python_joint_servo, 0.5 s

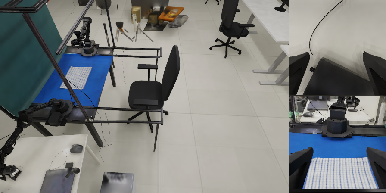R joints 0 -55 70 -1 -15 -1, -1 -183 290, 1 100 0, 100 -1 6, 66. L joints 164 55 -41 12 50 -25, 154 1108 9, -2 45 -89, 100 6 1, 66. Camera -878 1291 1326, 4 -62 -78, -100 -7 0
right.servo_j([-0.005, -0.961, 1.223, -0.015, -0.264, -0.023])
right.gripper.move(0.066)
left.servo_j([2.857, 0.956, -0.712, 0.202, 0.877, -0.436])
left.gripper.move(0.066)

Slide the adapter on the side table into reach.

left.servo_j([2.858, 0.993, -0.694, 0.209, 0.852, -0.443])
